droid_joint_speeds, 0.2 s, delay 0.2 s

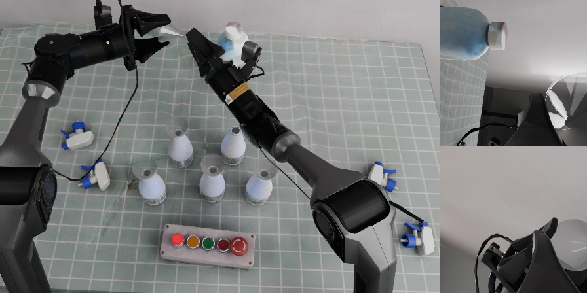R joints 28 121 -87 -17 -51 88, 510 47 283, 71 63 32, 40 1 -92, 47. L joints -1 119 -106 -85 59 3, 538 112 277, 51 -84 -18, 13 -14 98, 46. Camera -2 3 861, 44 -2 -90, 2 -100 3

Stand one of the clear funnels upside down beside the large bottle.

[-0.01, 0.08, -0.18, -0.07, 0.08, 0.06, 0.53, 0.00, 0.01, -0.02, 0.00, -0.01, -0.01, 0.59]
